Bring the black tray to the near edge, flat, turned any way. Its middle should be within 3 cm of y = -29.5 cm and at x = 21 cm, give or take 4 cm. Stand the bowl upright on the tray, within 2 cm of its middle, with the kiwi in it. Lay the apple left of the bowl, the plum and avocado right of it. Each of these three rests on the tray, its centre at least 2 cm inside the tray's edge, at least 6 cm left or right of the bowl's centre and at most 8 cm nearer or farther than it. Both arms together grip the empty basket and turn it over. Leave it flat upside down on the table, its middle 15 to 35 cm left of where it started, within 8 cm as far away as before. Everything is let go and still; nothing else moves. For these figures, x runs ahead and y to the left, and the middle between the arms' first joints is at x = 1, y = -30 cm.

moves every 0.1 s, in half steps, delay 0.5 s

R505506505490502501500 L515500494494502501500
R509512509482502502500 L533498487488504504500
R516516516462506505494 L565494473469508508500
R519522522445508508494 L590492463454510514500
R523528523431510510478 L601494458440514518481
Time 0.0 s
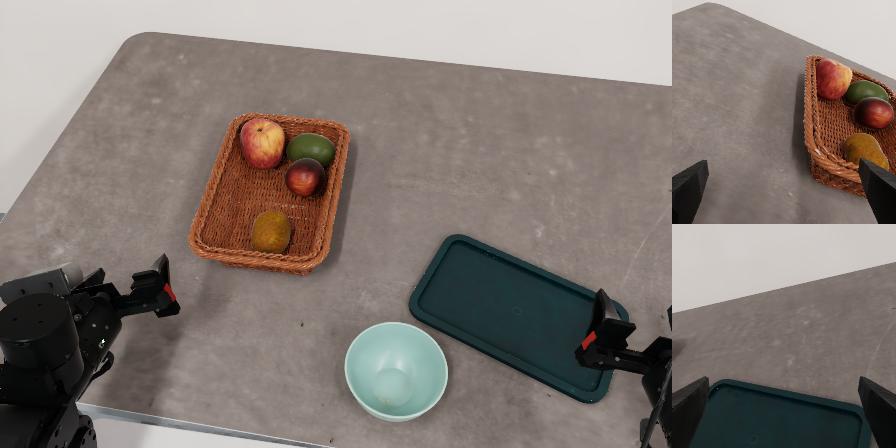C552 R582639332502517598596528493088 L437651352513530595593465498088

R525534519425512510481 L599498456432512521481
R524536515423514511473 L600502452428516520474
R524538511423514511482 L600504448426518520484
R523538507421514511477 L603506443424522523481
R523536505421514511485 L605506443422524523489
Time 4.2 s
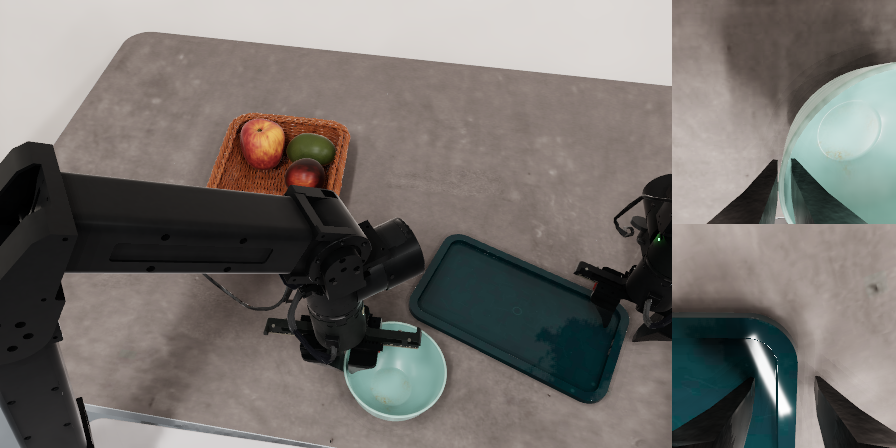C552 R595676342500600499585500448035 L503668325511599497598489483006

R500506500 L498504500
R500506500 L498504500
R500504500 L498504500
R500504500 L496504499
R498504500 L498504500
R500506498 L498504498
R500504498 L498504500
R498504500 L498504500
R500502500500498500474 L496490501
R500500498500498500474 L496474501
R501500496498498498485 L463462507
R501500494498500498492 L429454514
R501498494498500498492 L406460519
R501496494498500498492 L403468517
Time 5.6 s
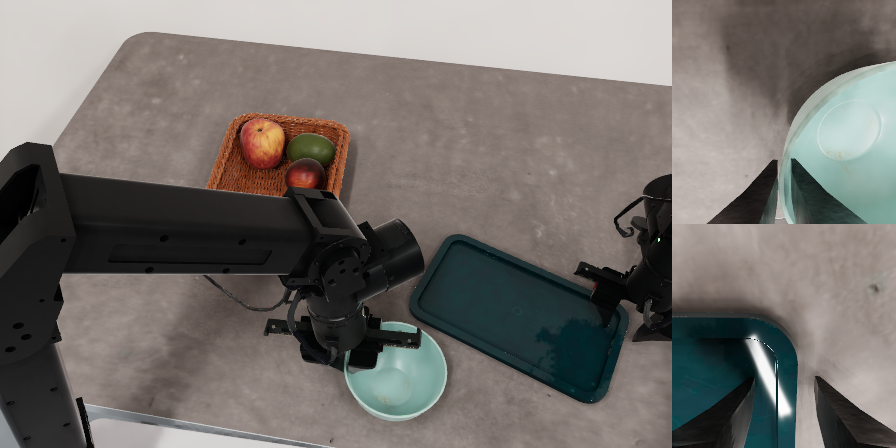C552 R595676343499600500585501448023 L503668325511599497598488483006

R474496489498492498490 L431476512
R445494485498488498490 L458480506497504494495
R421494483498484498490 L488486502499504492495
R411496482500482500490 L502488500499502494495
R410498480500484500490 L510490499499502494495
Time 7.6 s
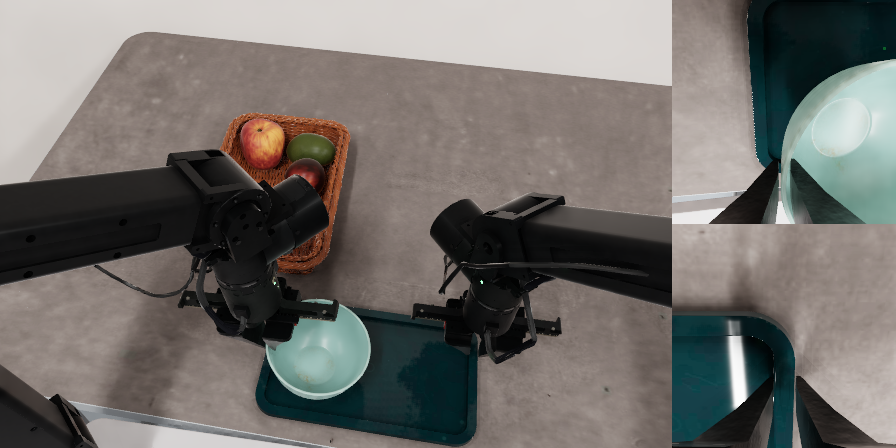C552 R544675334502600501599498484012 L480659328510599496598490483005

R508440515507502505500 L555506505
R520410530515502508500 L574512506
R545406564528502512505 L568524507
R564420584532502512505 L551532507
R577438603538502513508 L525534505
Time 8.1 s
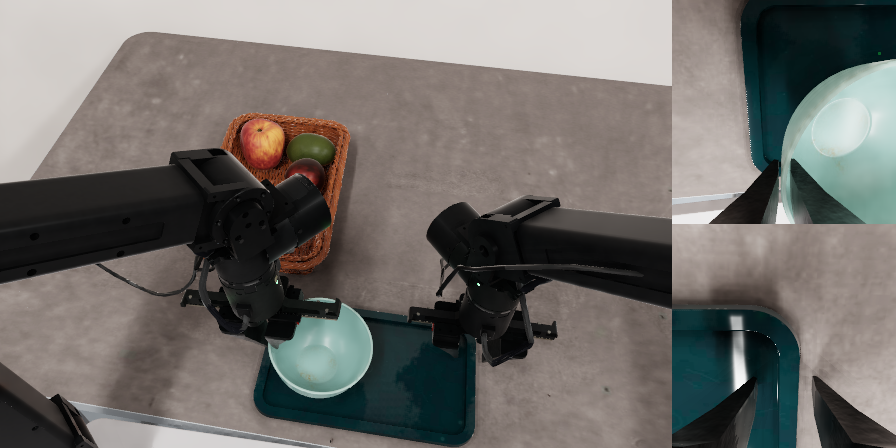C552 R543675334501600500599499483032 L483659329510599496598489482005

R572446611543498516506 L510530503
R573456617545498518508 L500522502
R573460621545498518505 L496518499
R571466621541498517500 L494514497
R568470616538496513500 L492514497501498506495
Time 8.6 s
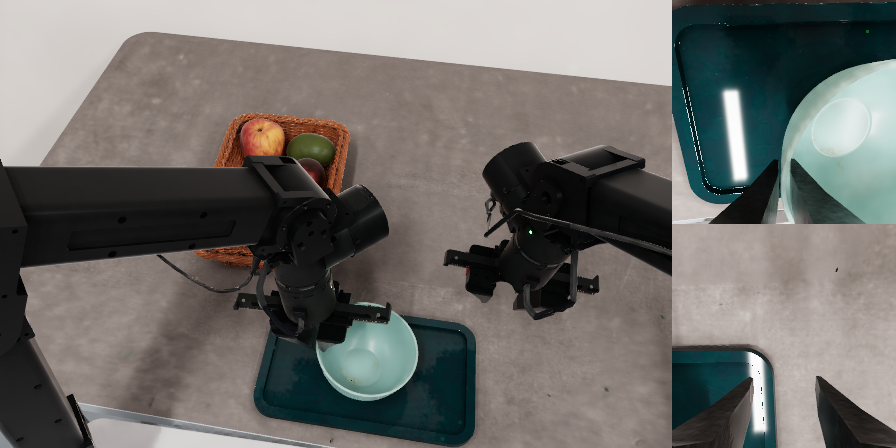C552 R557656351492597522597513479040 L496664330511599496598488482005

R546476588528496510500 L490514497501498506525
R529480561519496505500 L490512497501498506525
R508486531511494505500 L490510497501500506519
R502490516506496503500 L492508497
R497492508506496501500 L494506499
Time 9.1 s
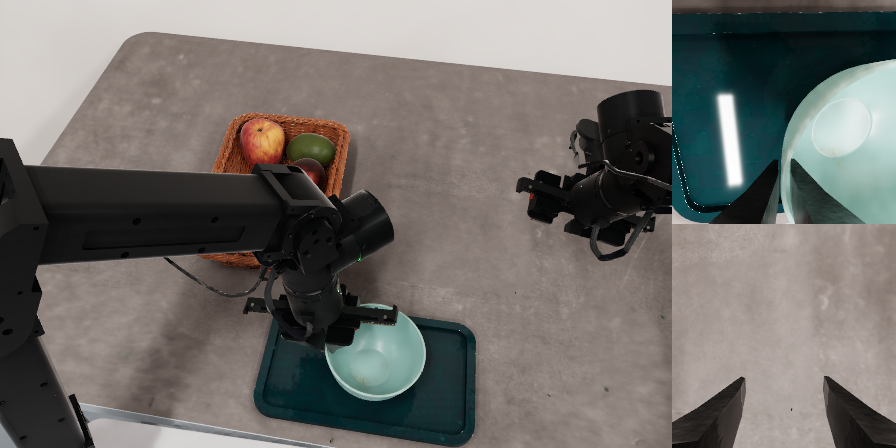C552 R575651376482585549594530482045 L497666331513599496598487483008

R497490508 L496502499
R497490506
R497492505
R497492505
R499494504
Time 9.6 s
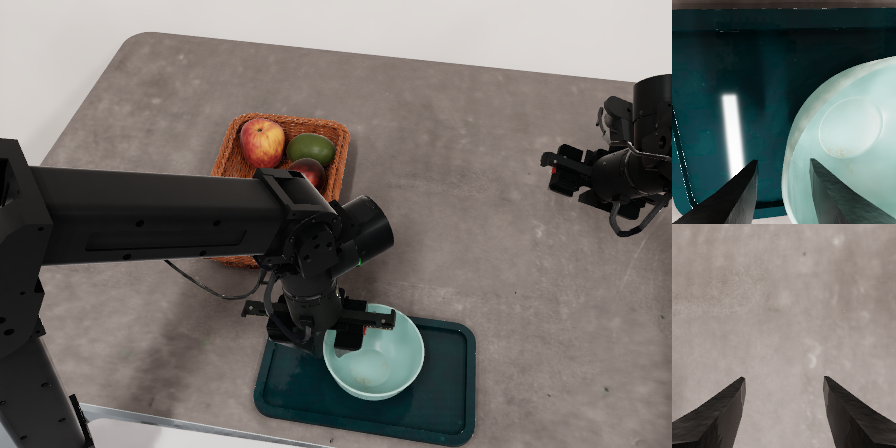C552 R578650382480583553593532485045 L496667330510599497598489483029

R498496502
hold
hold
hold
hold
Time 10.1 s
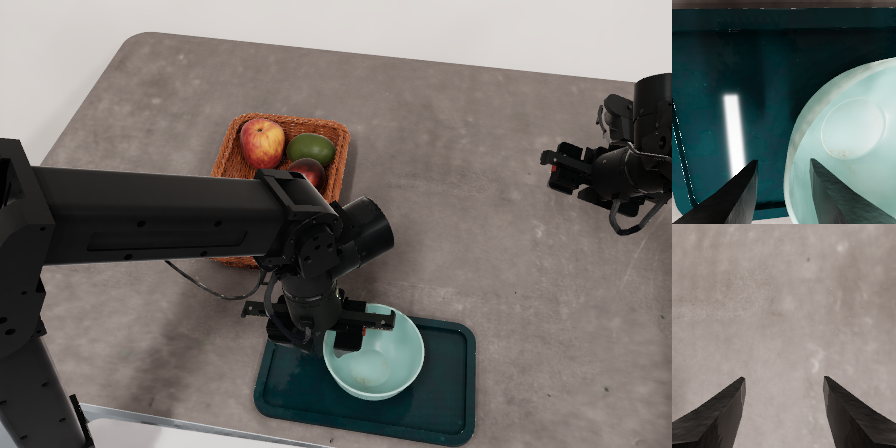C552 R578649382479582554594533486045 L496667330510599497598489483029

L500494500
L498486500
L495454507500498500500
L494426513
L477420550501494504509
L459432580499490508509
L446458606499488510524
L447476612499490510520
L447494616499492510527
L450500618499492510518
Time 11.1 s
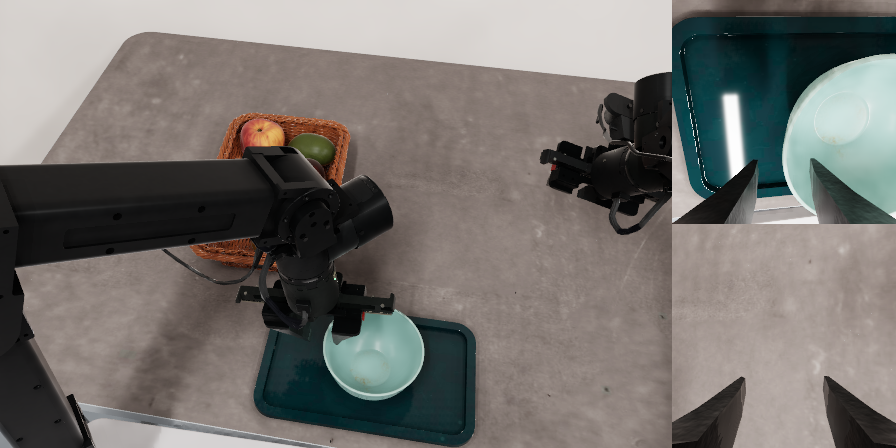C552 R578649382479582554594533486045 L494654336510599498599490487035

L453506613499492510510
L456510607501494508500
L468508577
L481506549500500502500
L493502521
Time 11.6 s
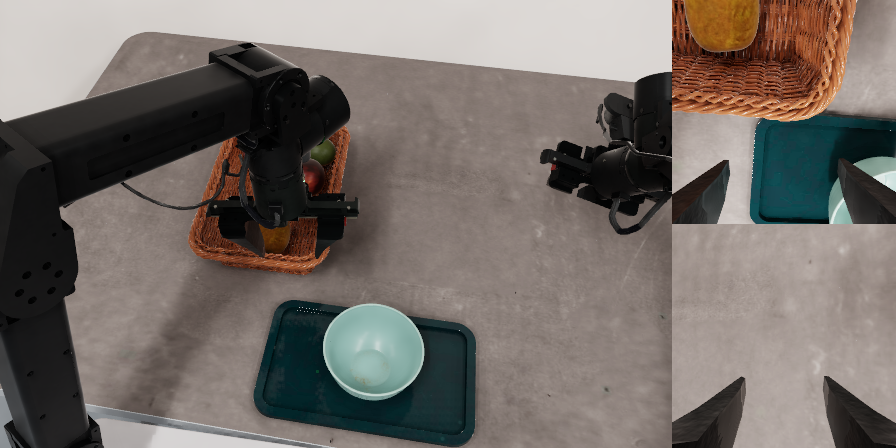C552 R578649382479582554594533486045 L482651364502600498600498498072

L497502508
L501500504
L501498504
L501498506
L501500504
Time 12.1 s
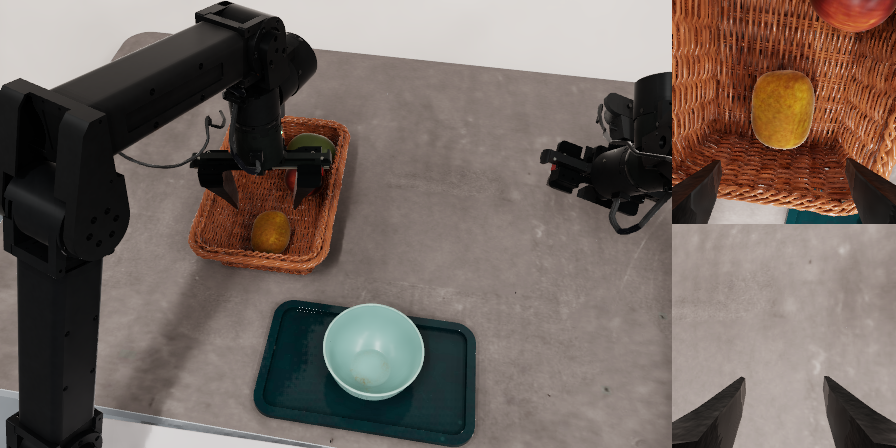C552 R578649382479581554594533487045 L476652377499600498600501501072

hold
hold
hold
L501516504500506500500
L501530506500510500500
L501560506498512500500
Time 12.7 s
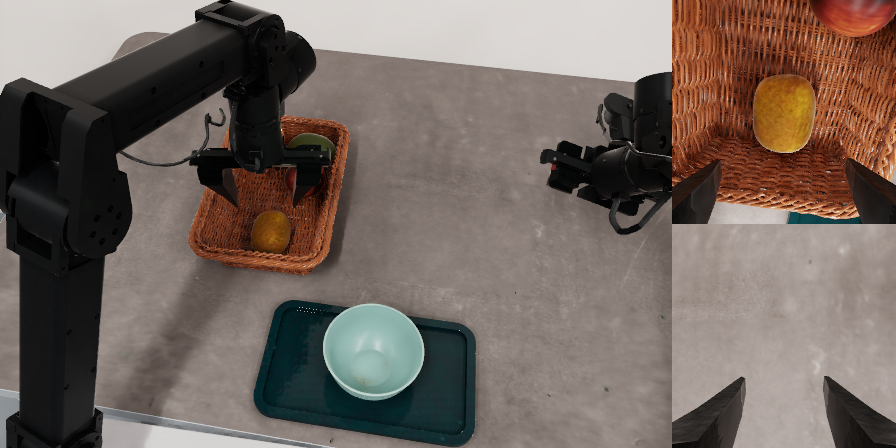C552 R578649382479581554594533487045 L476652378499600498600501500072

L501582504500512500500
L501580504500508500500
L503568506
L503550506
L501540504
L500526502
L500518502
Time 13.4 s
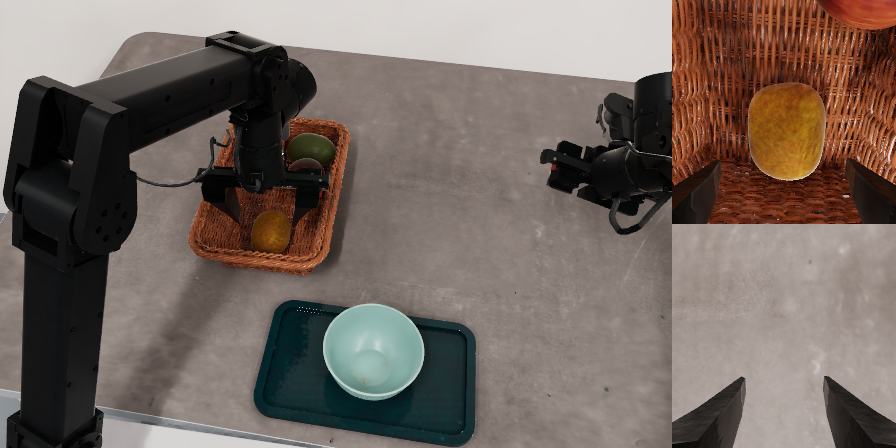C552 R578649382479581554594533487045 L475667378498600496600502492072

L500510500502500500460
L500506498500500500460
L498500498500500500460
L500496500500500500460
L500496498500500500460
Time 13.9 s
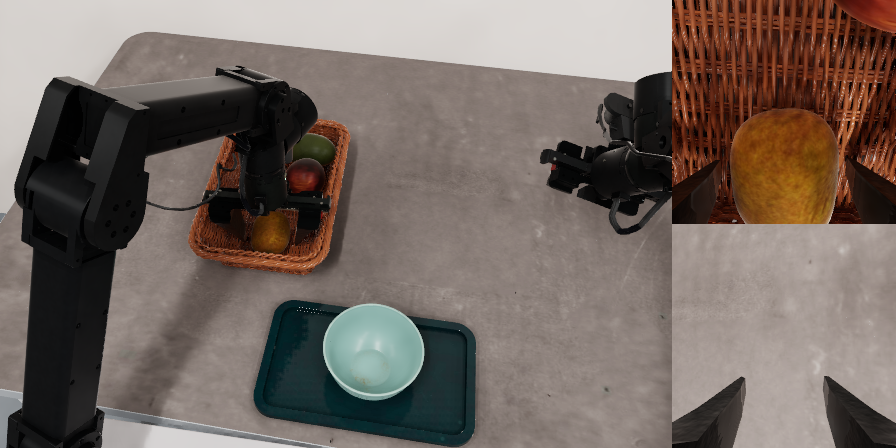C552 R578649382479581554594533487045 L476674378498600497600501492066

L500496500500500500460
hold
hold
hold
hold
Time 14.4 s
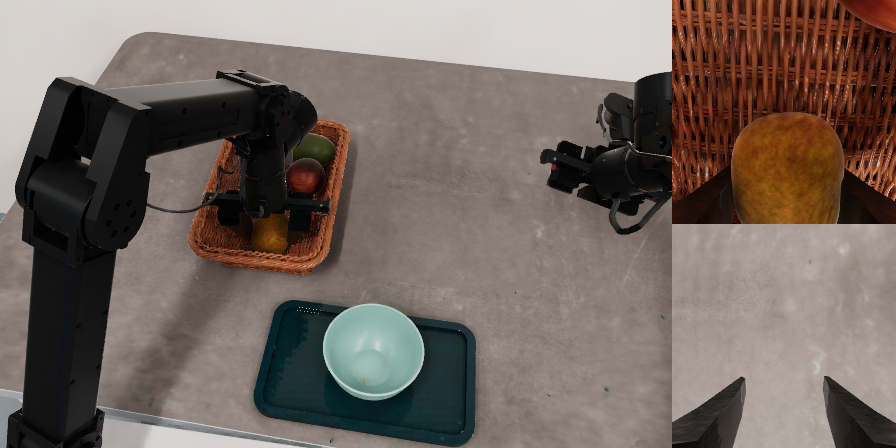C552 R578649382479581554594533487045 L475674378498600498600502492048

L500490500
L500482500
L502448498
L503418495
L516392472
L531386445
L551404414
L561422401
L570450389
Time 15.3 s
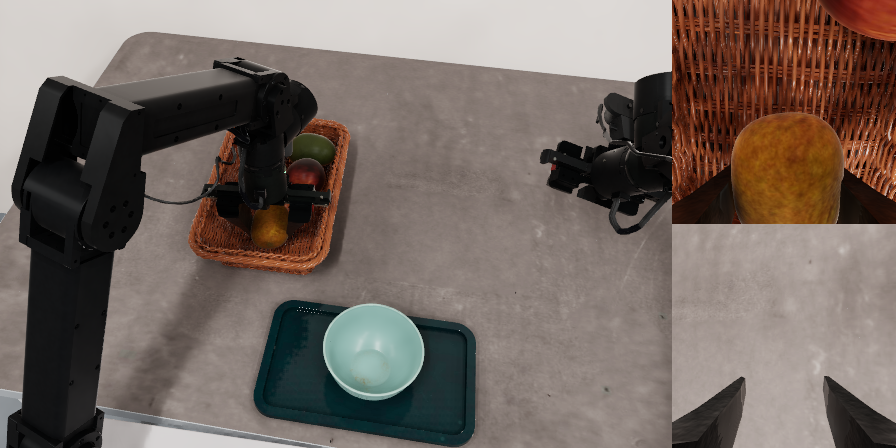C552 R578649382479581554594533487045 L476663379499600499600501492048

L571468385
L573496385
L573516385
L568548396
L566572404
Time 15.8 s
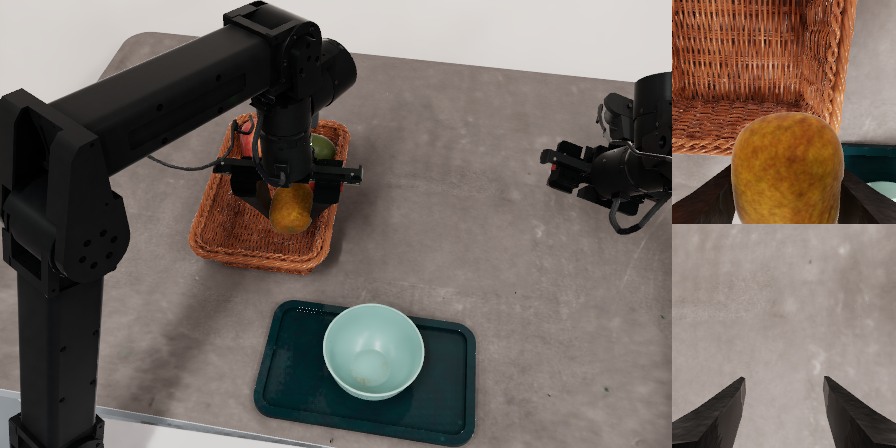C552 R578649382479581554594533487045 L491643359499600499599501489048

L549594433502494500490
L536606455
L520596481
L512580496
L506558501
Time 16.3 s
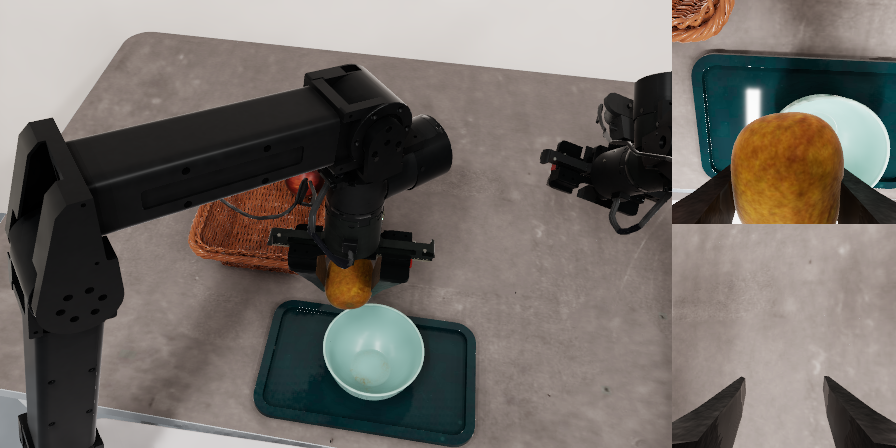C552 R578649382479581554594533487045 L506652333497600497599503489048

L502546502
L500528502
L498518500
L496512501
L494510501
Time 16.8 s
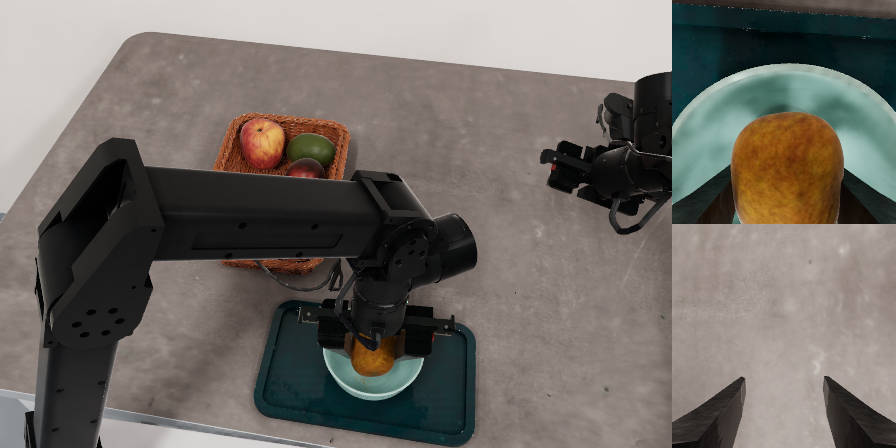C552 R578649382479581554594533487045 L510670329498600498600501491048

L494506501500500502514
L494506501500500502513
L496506499500500502511
L496504499
L496504501
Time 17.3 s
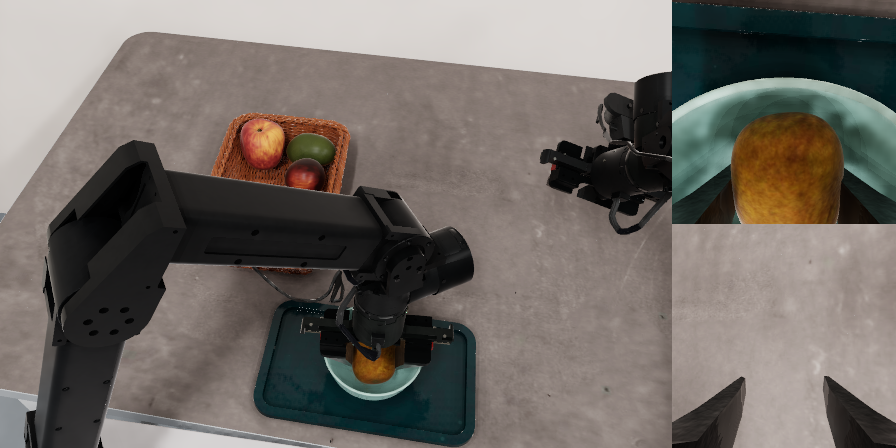C552 R578649382479581554594533487045 L511672329499600498600501491048

L498502500
hold
hold
hold
L500492498
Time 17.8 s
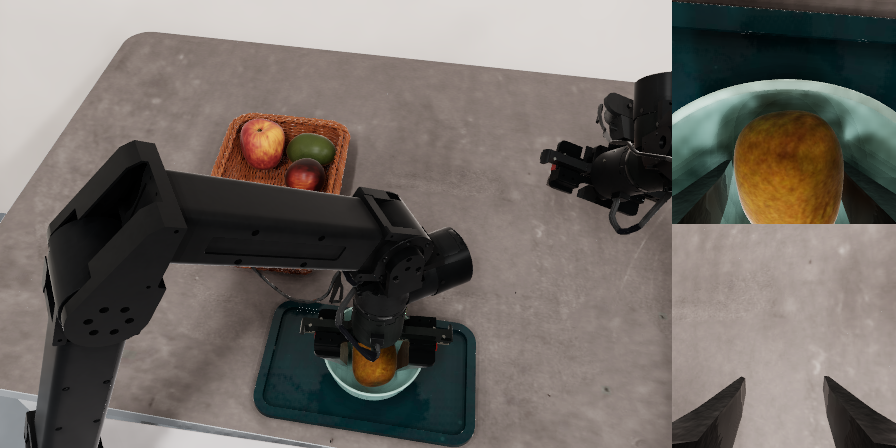C552 R578649382479581554594533487045 L510673329499600498600501491060

L500484498
L498448502502496498500
L499412508503492494500
L487392540504484485500
L471394567504478483500
L457420597503474477505
L452442608503474475505
L451466616504472471508
L456476621506472469506
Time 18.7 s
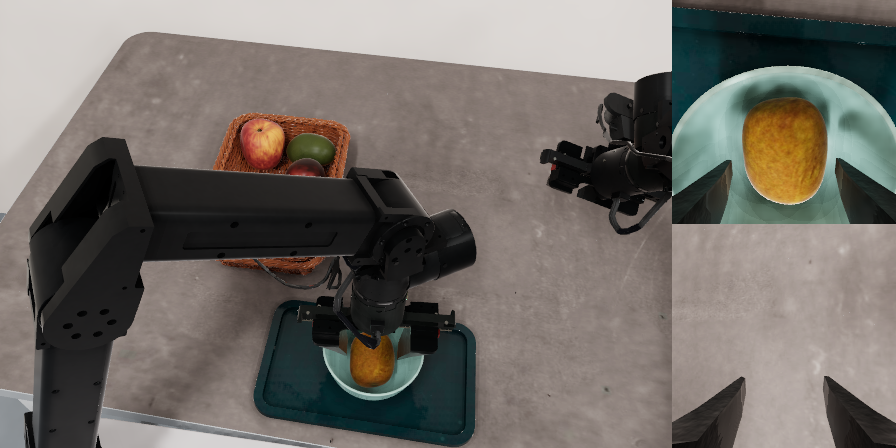C552 R578649382479581554594533487045 L510660331502600500600498495060

L459486625508472467508
L457496625508472467505
L457504625508474469500
L459508625508474471500
L460510623506478473500
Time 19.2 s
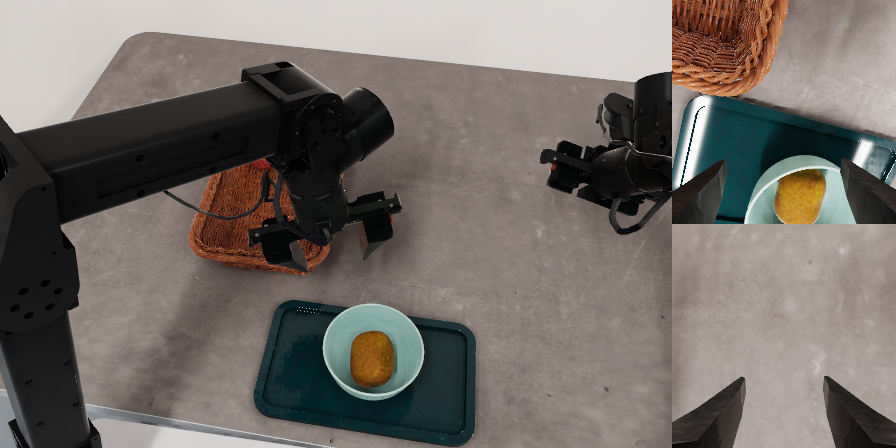C552 R578649382479581554594533487045 L496648360521597508595478523070

L464506620509482475500
L478502588507490481500
L488498560506494487500
L502490530505500491500
L506490515505502493500
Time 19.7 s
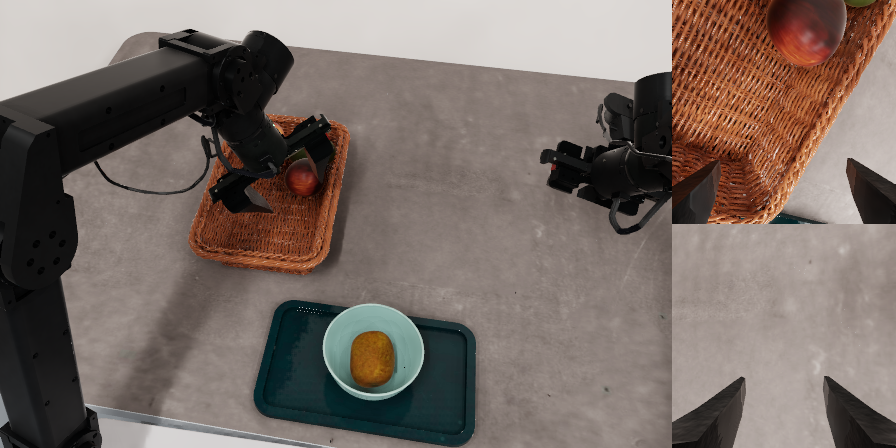C552 R578649382479581554594533487045 L484652386535592517582461542073

L507490509505502495500
L507490507503502495500
L505490505
L505492505
L505494503
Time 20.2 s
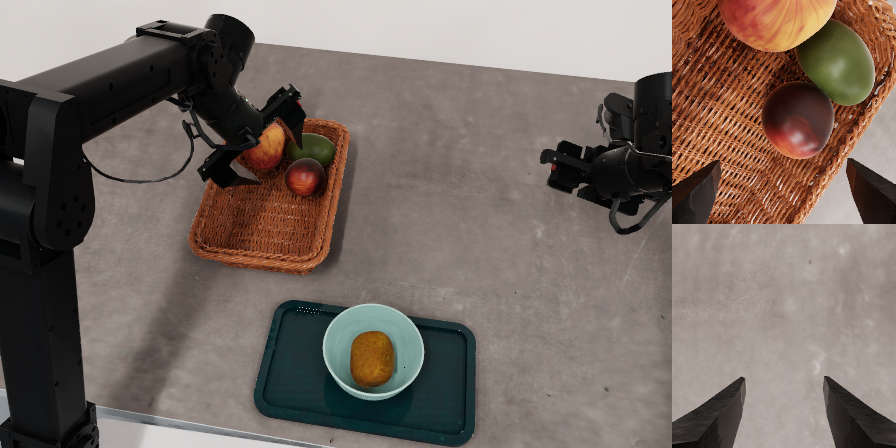C552 R578649382479581554594533487045 L479654398540589522576454547073

L503496504
L503496504
hold
hold
hold
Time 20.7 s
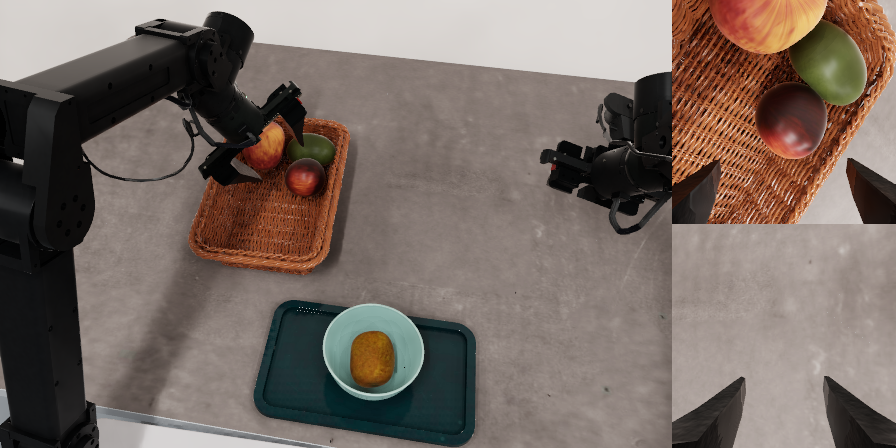C552 R578649382479581554594533487045 L480653398542588522575453546073

L508512503502500500505
L519524503502500500505
L530552510
L538572513
L532572516
L526562515
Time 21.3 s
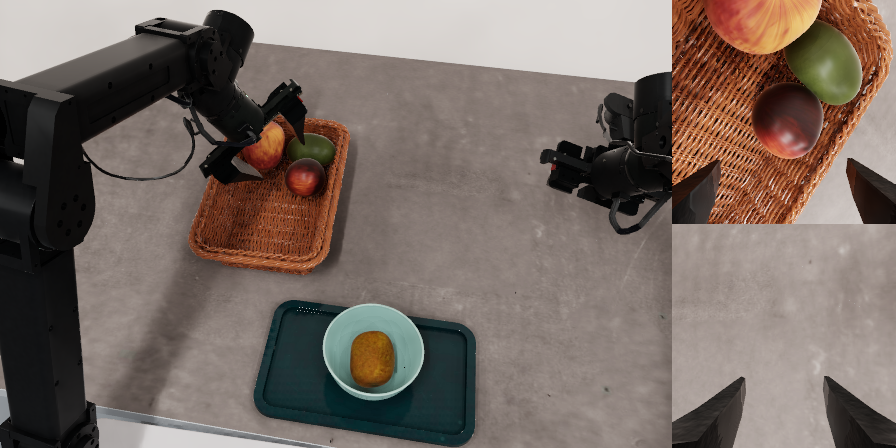C552 R578649382479581554594533487046 L481652399542588523575452545075

L518546512
L515538508
L508526503
L504518501
L500510500498498502460
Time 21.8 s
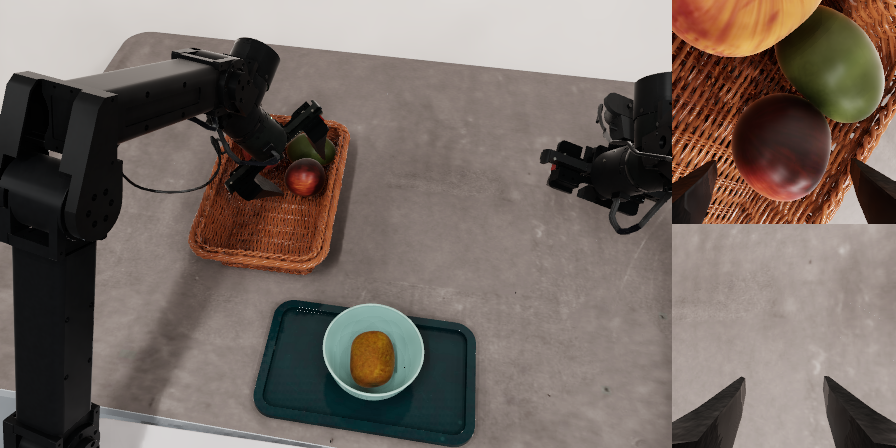C552 R578649382479581554594533487046 L489666403543587523575451544077

L500508498498498502460
L498502498498498502460
L498498498498498502460
L498500498498498502460
L498502498500500502460
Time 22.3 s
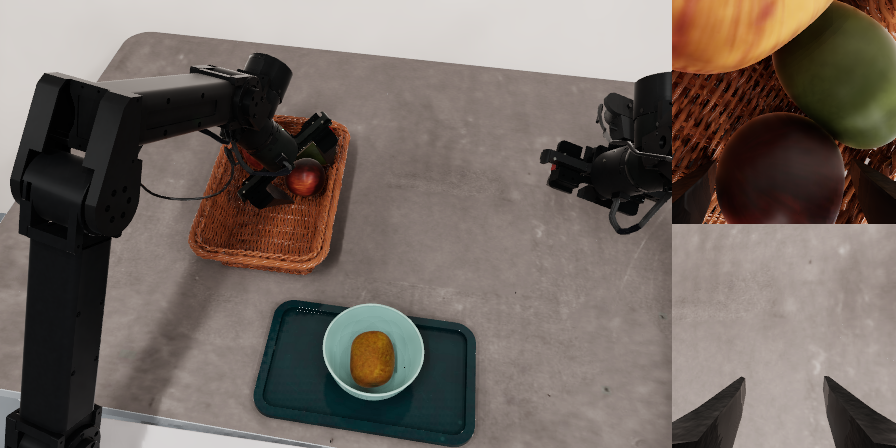C552 R578649382479581554594533487046 L491671404543587523575451545064

hold
hold
L495494497
L493484495
L492448485498494500490
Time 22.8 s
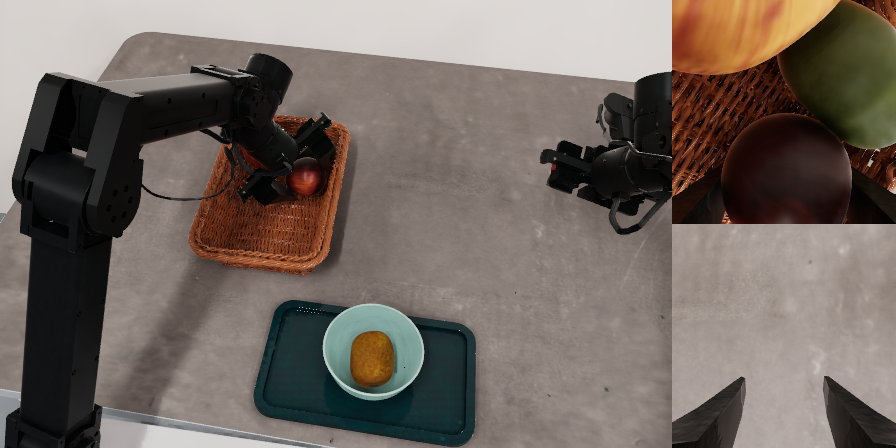C552 R578649382479581554594533487046 L490671404543587523575452545059

L489414479498488500490
L519400451500474500490
L552410422500464500490
L580446392496456501490
L579474386496448501490
L576494391496440501490
L578500394500436500490
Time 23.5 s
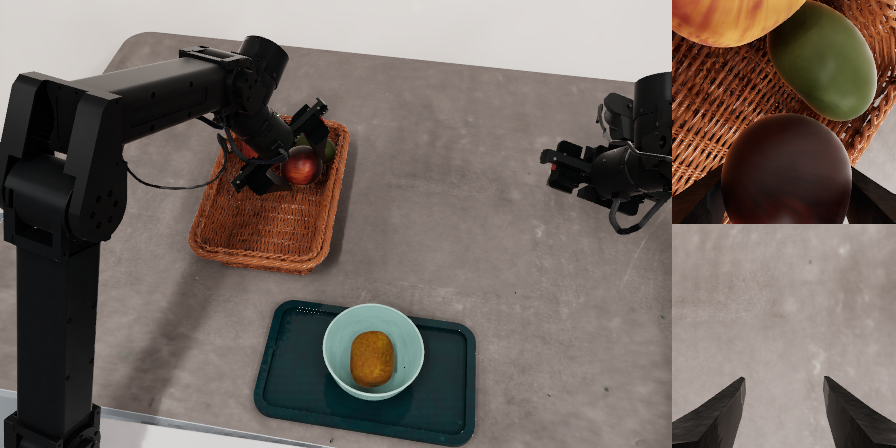C552 R578649382479581554594533487046 L490657401541587527572451549059

L578512394500434500490
L574522393498432500490
L570532395500434500490
L568536396500436500490
L559550403500444502490
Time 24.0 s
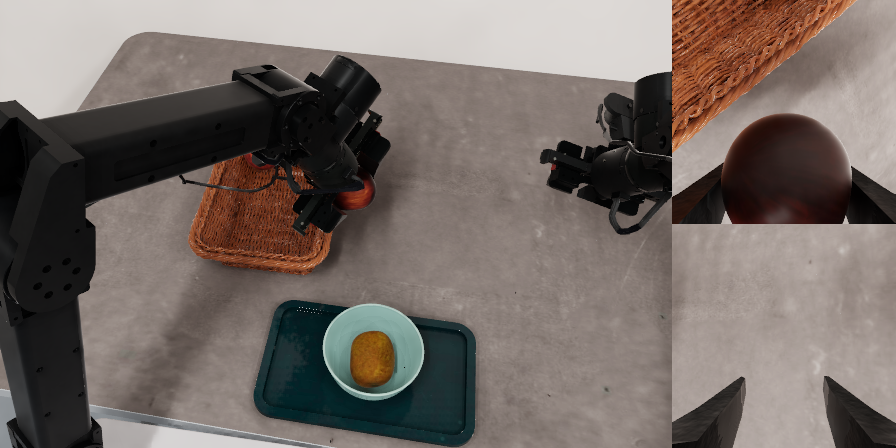C552 R578649382479581554594533487046 L512649374528588539551452571059

L550558410500450502490
L522564438503462504490
L503566463503472504490
L488552489503484504490
L486542500502492502490
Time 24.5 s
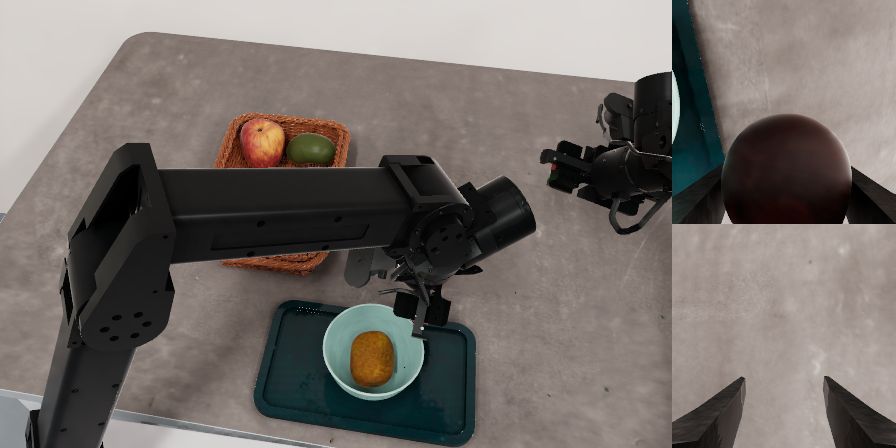C552 R578649382479581554594533487046 L535658345508587548512452587059

L486526502
L488516502
L490506501
L490504501
L488502502501498504517
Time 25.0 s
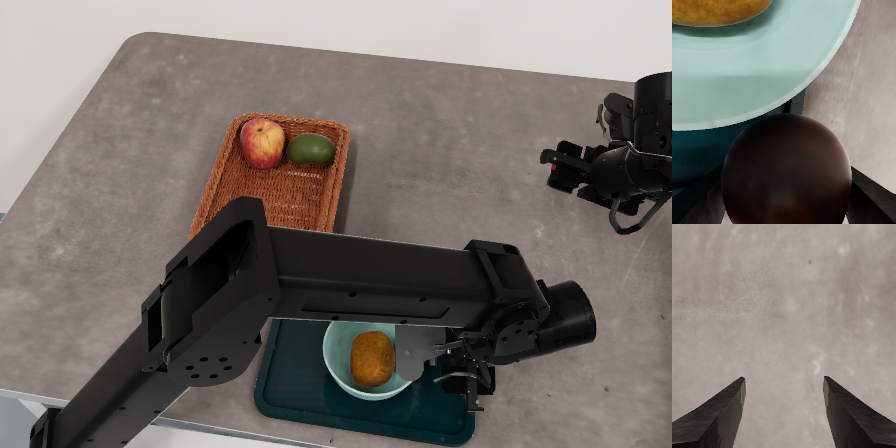C552 R578649382479581554594533487046 L537670338501587549500451587059

L488500502501498504517
L488500502501498506515
L488502502
L492500501
L496502501
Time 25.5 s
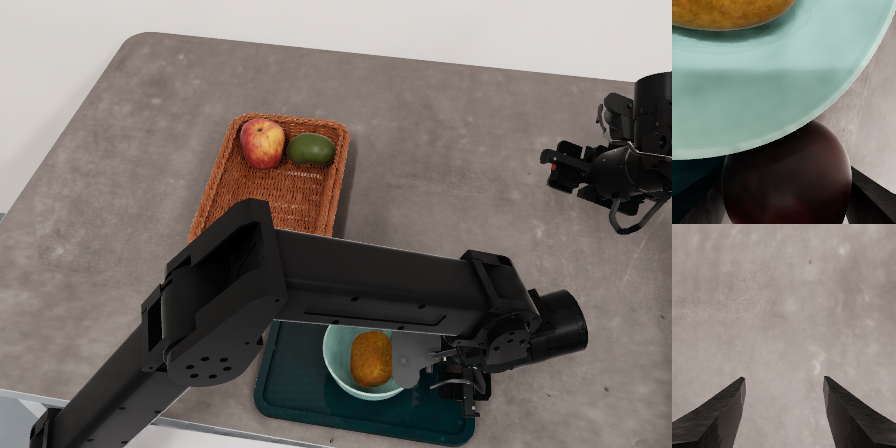C552 R578649382479581554594533487046 L537672338501587549499451587066

hold
hold
hold
hold
hold
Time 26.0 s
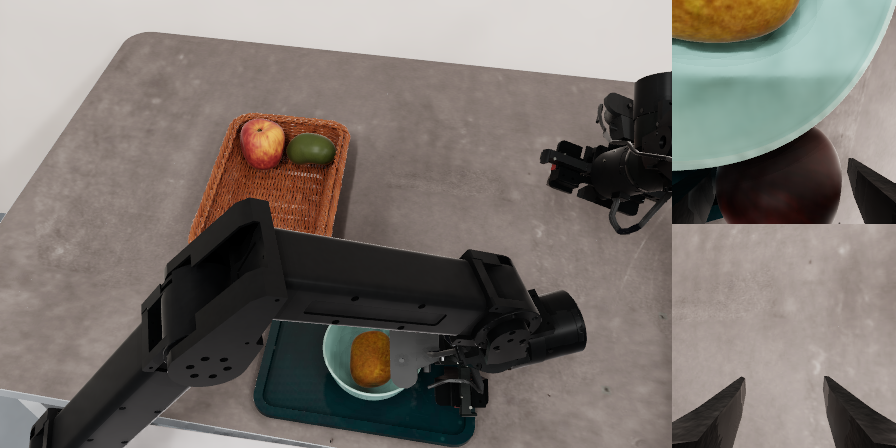C552 R578649382479581554594533487046 L536672338499587549500451587074

L499492496
L501484492
L499448478
L497414466500502498500
L478384489500506498500
L460376518500506500500
L440404563498506502500
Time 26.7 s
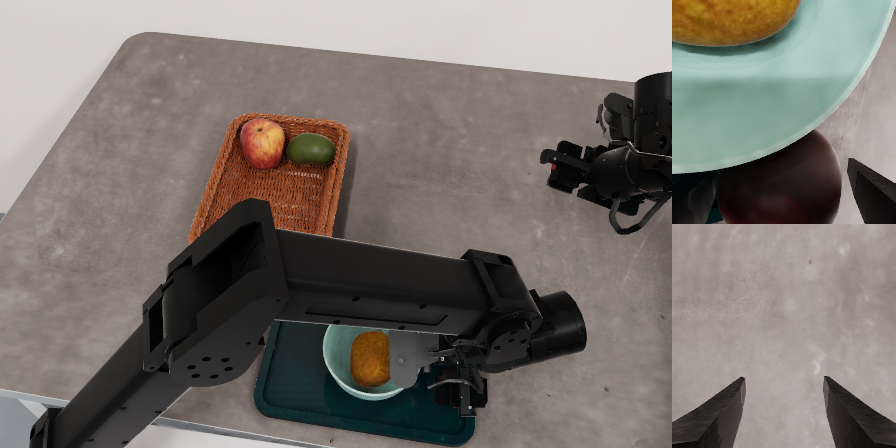C552 R578649382479581554594533487046 L536671338498587549500451587074

L429434588499508504500
L426468607497512505500
L431486612498514502500
L437498614498516500500
L441504615498516498500
